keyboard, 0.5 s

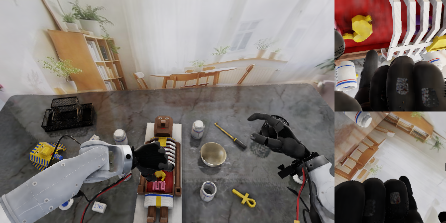R 252 484 343, -97 -7 22, -21 -13 -97, 59, tips -35 -112 221, -17 -182 209, -6 -114 116, 1 -118 100, 4 -112 83. L -26 649 286, 18 96 -23, 80 0 60, 38, tips -22 145 197, -11 185 190, -14 134 98, -5 130 90, 3 129 80. Camera 714, 0 75 66, 100 0 0

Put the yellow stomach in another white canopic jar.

R> z2 L> a1 f13 w4 k1 l1 z2
